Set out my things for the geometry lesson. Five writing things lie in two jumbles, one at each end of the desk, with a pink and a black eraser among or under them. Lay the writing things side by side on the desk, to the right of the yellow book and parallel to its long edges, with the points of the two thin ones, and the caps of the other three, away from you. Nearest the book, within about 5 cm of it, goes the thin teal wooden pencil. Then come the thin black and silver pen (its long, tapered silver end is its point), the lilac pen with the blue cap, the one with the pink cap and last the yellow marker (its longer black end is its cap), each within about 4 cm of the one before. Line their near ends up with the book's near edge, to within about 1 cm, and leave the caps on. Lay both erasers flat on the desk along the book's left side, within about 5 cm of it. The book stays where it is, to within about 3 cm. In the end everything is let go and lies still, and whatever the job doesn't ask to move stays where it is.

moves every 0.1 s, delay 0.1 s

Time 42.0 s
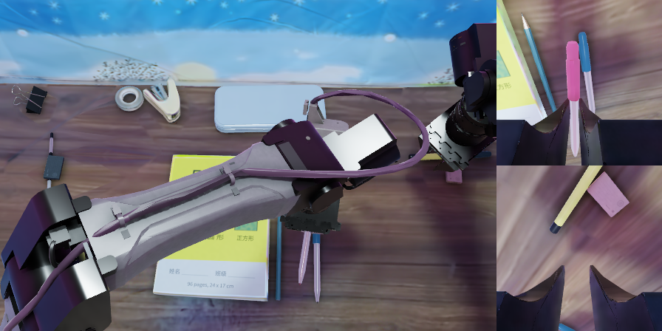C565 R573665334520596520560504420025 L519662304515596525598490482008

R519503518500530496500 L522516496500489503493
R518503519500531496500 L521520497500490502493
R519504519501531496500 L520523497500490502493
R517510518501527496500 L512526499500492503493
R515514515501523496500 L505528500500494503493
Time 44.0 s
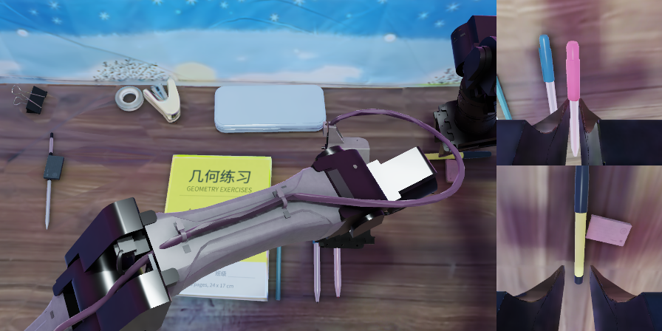C565 R582673342531595505507503400025 L530671301510595528599490496008

R502501500 L499504501
hold
L501498501
L501498501
L501498501
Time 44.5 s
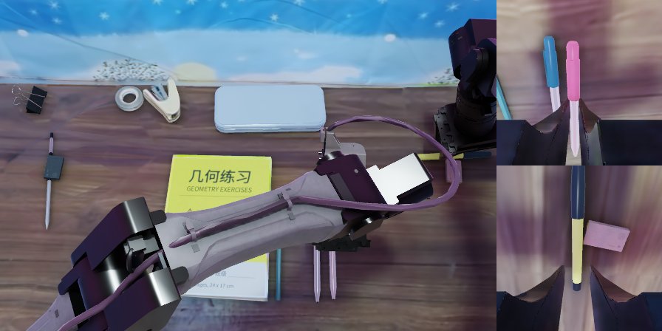C565 R583674342533594504506502400025 L529674300508596528600493497008

hold
L501498501
L501498501
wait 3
R500503500500501500500 L502500500
R501507499499502500500 L503501500
R501511499 L504504500
R501514499498501500500 L505507500501500500493
R501513500498501500500 L505510500
R501512500 L503511499
R501509501 L502508499
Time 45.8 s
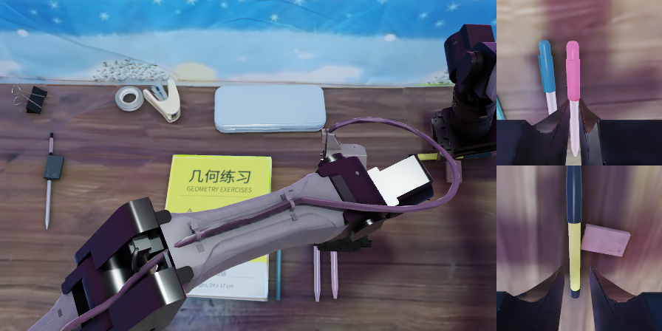C565 R583677342533594501505499400025 L531676301509596528600492497008

R501507502 L501509498
R501507501499500501500 L499512498499500502493
R501507500 L498514497499500503493
R501505500 L498514497499500503493
R501502501 L498510497
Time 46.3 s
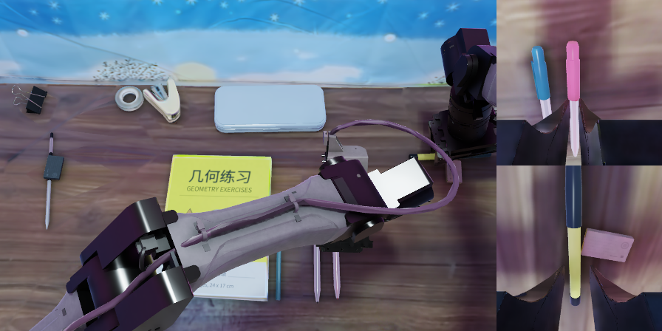C565 R583680342533594499505498400025 L531678301509595528600492497008

L499506497
L499504497
L498504497
L498504497
L498504497
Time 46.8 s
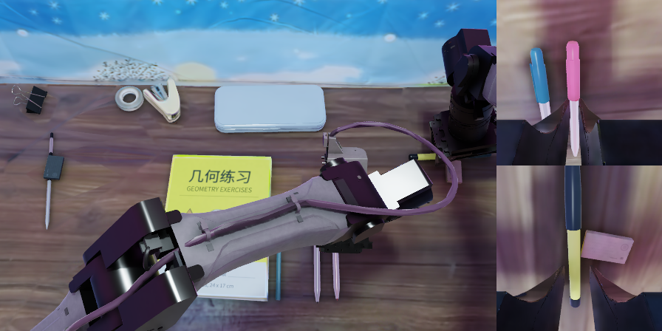C565 R583680342533594499504498400025 L532679301509596528600492497008

L498504497
L498504498
L497504499
L497504499
L498503499
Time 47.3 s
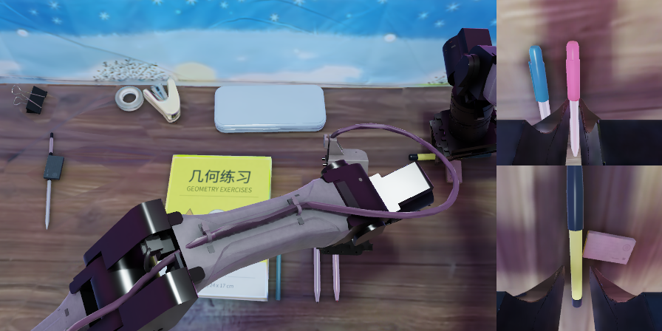C565 R583680342532595500504499400025 L531679301508596528600492497008

hold
hold
hold
hold
R500501499500500499475 L500500500500500500514
R500500500500500499475 L500500500500500500513
